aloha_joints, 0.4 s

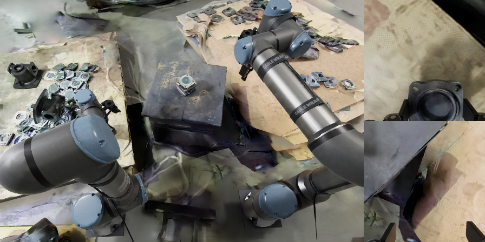R joints -72 -91 -92 -88 90 -18, 513 -319 307, 0 0 -100, 57 -82 0, 87. L joints -66 -94 -135 -42 90 62, 405 376 27, 0 0 -100, -62 -79 0, 68. Camera -102 12 1011, 49 -2 -87, -5 -100 0
[-1.147, -1.634, -2.357, -0.727, 1.573, 1.079, 0.78, -1.263, -1.583, -1.600, -1.533, 1.574, -0.312, 1.00]

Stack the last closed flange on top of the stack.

[-1.148, -1.604, -2.341, -0.770, 1.573, 1.080, 0.60, -1.263, -1.583, -1.600, -1.533, 1.574, -0.312, 1.00]
